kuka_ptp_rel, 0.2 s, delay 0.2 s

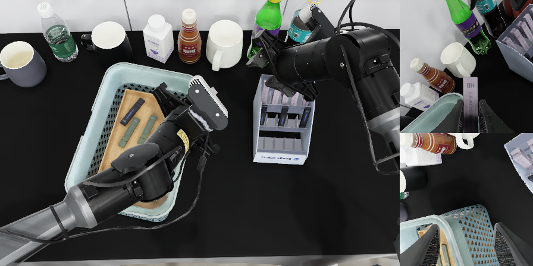R joints 18 90 -96 12 68 56, 370 -138 273, 44 36 -82, -50 -66 -56, 45. L joints -60 89 -75 50 37 -27, 323 -25 250, 75 -39 -53, -64 -61 -46, 13. Camera -5 4 856, 40 -3 -91, -6 -100 1

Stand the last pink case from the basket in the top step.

R: PTP_REL {A1 2.55, A2 -0.29, A3 2.42, A4 -0.51, A5 -3.29, A6 2.74}
R: GRIP(45.5)
L: PTP_REL {A1 0.49, A2 -0.06, A3 0.30, A4 -0.12, A5 -1.46, A6 1.30}
L: GRIP(8.1)
